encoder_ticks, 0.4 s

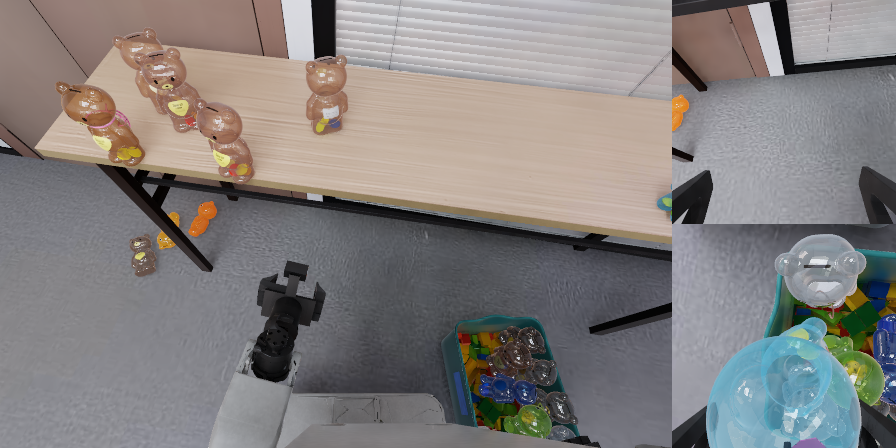R joints -3 -78 88 94 8 -3 13, 21 -470 396, -12 18 -98, 98 17 -9, 82. L joints -32 7 -11 -118 -6 34 -3, 398 144 606, 79 -8 -60, -20 -97 -13, 89. Torso joints -453. Base. Camera 159 58 1321, 48 0 -88, 0 -100 0
2009,1157,3050,3114,2142,2008,2192,82,1683,2131,1918,700,1981,2430,2012,89,-453,0,0,2048

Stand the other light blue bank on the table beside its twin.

1990,1041,3023,3271,2085,1968,2256,70,1683,2131,1918,700,1981,2430,2012,89,-453,0,0,2048
